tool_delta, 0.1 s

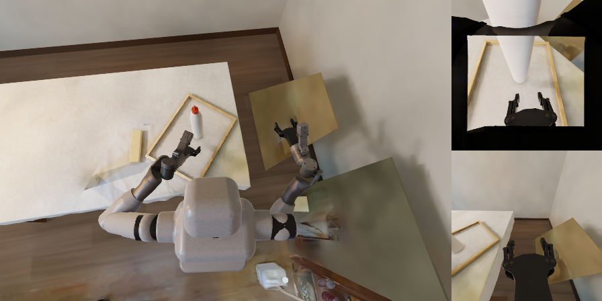R 334 1015 474, -25 26 93, 97 -2 26, 72. L -99 1156 399, 37 67 64, 90 -7 -43, 53. Camera 1218, 5 95 31, 100 -6 0

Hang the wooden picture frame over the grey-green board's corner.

L508524505499502502499
